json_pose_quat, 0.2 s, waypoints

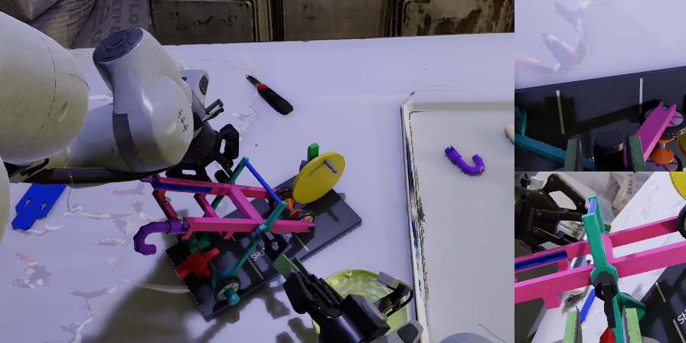R 377 64 130, 79 62 0, 34 -43 -83, 30. L 542 195 132, 15 -21 -97, 59 -77 25, 32. Camera -8 13 846, 62 13 -78, 9 -99 -9
{"right": {"position": [0.377, 0.064, 0.130], "rotation": [0.519, -0.699, 0.113, -0.478], "gripper": 0.030}, "left": {"position": [0.542, 0.195, 0.132], "rotation": [0.122, 0.939, 0.320, 0.036], "gripper": 0.032}}

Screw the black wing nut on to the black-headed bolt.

{"right": {"position": [0.376, 0.063, 0.131], "rotation": [0.518, -0.699, 0.113, -0.481], "gripper": 0.031}, "left": {"position": [0.546, 0.195, 0.135], "rotation": [0.124, 0.939, 0.320, 0.038]}}
